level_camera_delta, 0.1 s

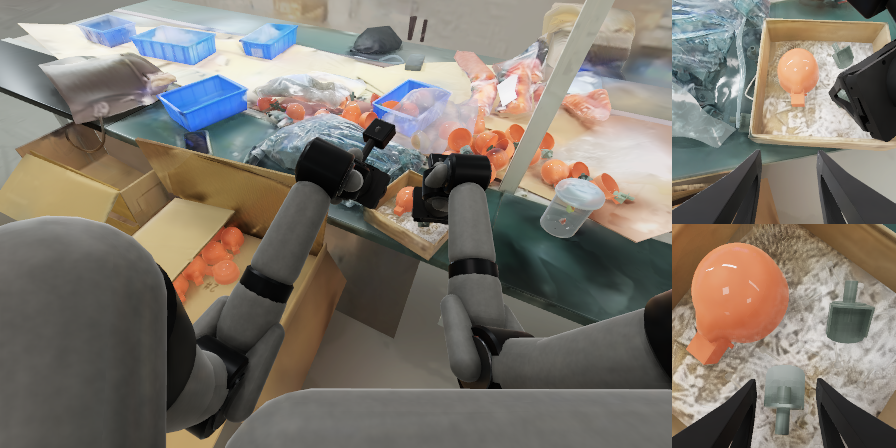R 208 534 542, -1 86 50, 100 6 -7, 38. L 78 423 505, 46 68 57, 77 1 -63, 35. Base. Camera 581, 0 72 69, 100 0 0

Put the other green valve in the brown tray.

R502496499502501500501 L500500500500500500501 B500500500
